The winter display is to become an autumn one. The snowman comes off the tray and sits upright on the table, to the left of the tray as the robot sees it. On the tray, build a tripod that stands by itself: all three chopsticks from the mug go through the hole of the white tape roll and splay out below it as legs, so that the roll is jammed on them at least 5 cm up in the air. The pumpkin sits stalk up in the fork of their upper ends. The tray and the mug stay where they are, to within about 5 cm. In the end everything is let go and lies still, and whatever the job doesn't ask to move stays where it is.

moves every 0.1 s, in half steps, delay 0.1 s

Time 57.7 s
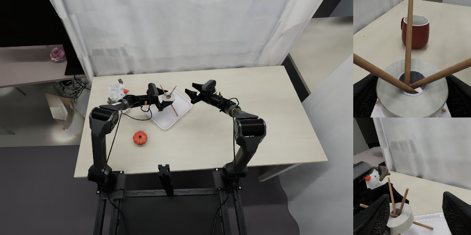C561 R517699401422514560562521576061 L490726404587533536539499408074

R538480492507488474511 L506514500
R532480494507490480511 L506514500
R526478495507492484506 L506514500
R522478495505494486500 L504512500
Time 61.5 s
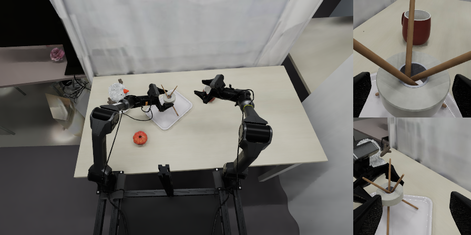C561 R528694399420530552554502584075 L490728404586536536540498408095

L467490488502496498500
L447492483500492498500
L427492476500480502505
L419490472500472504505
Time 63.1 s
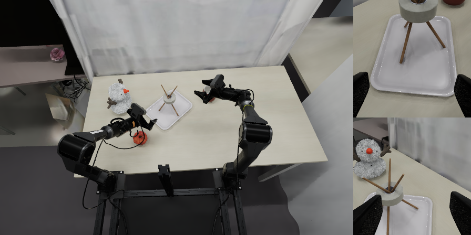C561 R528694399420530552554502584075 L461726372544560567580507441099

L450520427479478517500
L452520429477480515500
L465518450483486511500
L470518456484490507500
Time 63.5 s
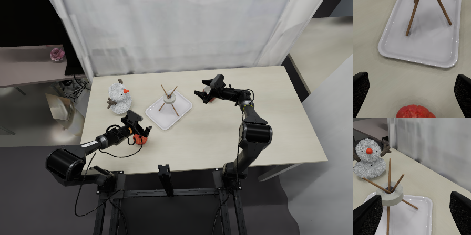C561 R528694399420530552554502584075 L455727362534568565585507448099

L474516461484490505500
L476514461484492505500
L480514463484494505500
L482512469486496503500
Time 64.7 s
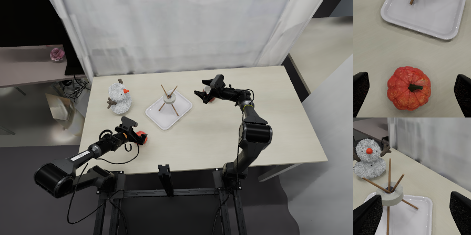C561 R528694399420530552554502584075 L449729351528577557590500456099

L492508494
L492508496
L494508496
L494506496
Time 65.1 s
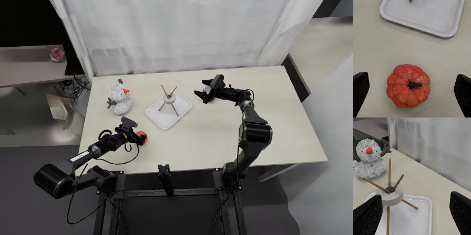C561 R528694399420530552554502584075 L449729350527578556590500456099

L496504498
L498502500
hold
hold
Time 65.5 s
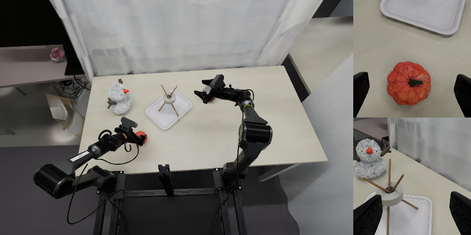C561 R528694399420530552554502584075 L448730349527579555590500457099

hold
L500510504
L502520508502500500500
L503542514506500498500
L507560520508500498500
L507570520508500496500
L505574518508500496500
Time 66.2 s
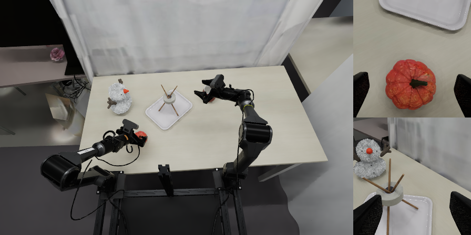C561 R528694399420530552554502584075 L448738351526579556590500457099

L505566512506500496500
L506556508506500496500
L504538506506500498500
L504524506
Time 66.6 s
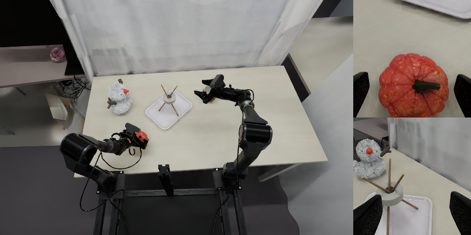C561 R528694399420530552554502584075 L448750352527578557590501457099

L502510504504500498460
L502504502502500498460
L500502502502500500460
L500502502502500500460
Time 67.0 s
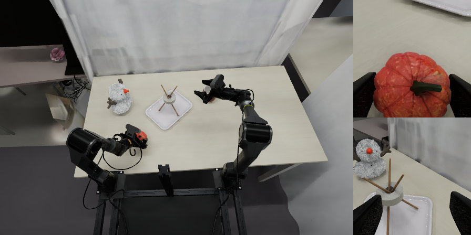C561 R528694399420530552554502584075 L448751353527577558590500457080

L500502500502500500460
L500502500502500500460
L500492500
L500482500
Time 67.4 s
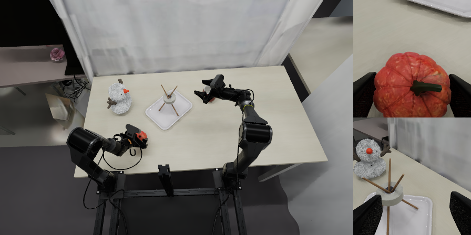C561 R528694399420530552554502584075 L448751353527576559590500457079

L502458500
L506436504
L517412519504500496490
L528398531506502492490
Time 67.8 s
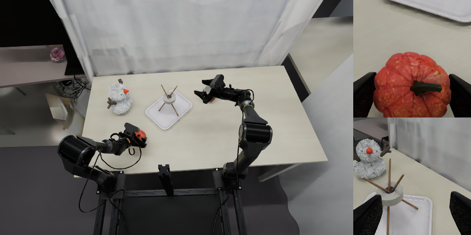C561 R528694399420530552554502584075 L448745353526577558591501458079

L540388546511502489490
L547384554511500489490
L553382561510500491490
L557380563509500490490
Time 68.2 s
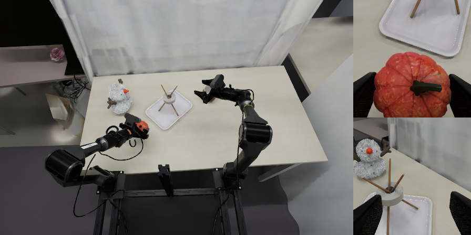C561 R528694399420530552554502584075 L454729360530573562591498458079

L559384565506498494490
L561386567504496496490
L562396571500494500490
L562406573496492502490
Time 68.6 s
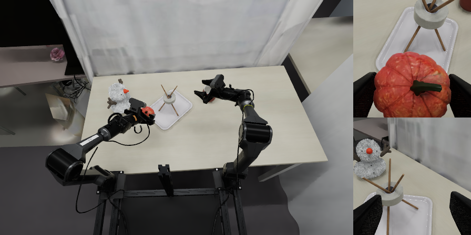C561 R528694399420530552554502584075 L463711372532569565591496460079

L559426567494490504490
L553440561494488506490
L545454550494490506490
L545460552496488506490
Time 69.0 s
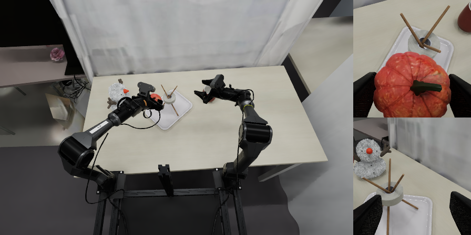C561 R528694399420530552554502584075 L474700385526573563594497466079

L549462557496486508490
L540468546496486506490
L542474548496484506490
L542478548496482506490
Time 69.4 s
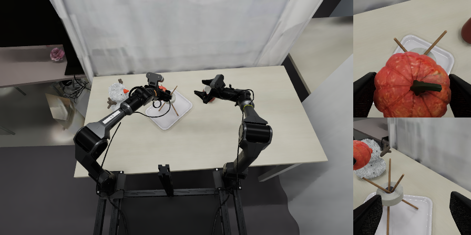C561 R528694399420530552554502584075 L481696394518576562596499473079

L536480540498484504490
L528490533500486504490
L525494529502486502490
L523494527502488502490
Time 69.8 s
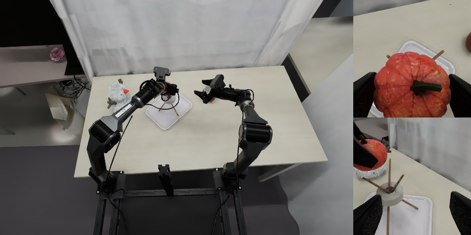C561 R528694399420530552554502584075 L486697401512578562598501480079

L517500517502490500490
L512502509502494500490
L508500504
L508498504
